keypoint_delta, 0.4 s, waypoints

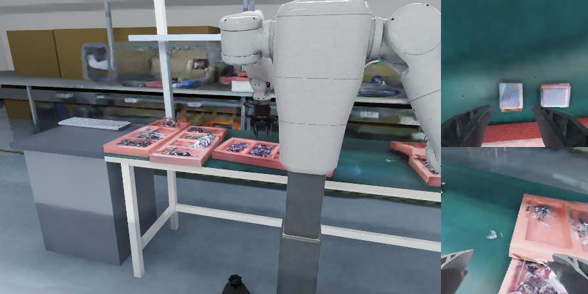R 752 297 1042, -6 61 79, 100 0 7, 79. L 192 419 1388, 4 100 6, 86 0 -50, 40. Camera 464, 0 32 95, 100 0 0

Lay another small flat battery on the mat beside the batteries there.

L434482514491505505507492540
